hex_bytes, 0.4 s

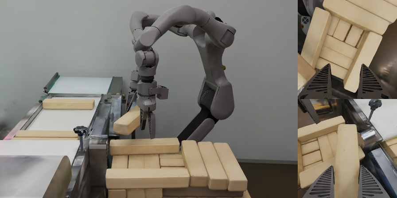R -73 654 1598, -17 87 -46, -94 0 35, 75. L -6 644 1337, 0 100 0, 44 0 -90, 90. Camera 876, 0 34 94, 100 0 0

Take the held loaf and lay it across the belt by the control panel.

79E9C67197BD7F9875690800800800800800800415
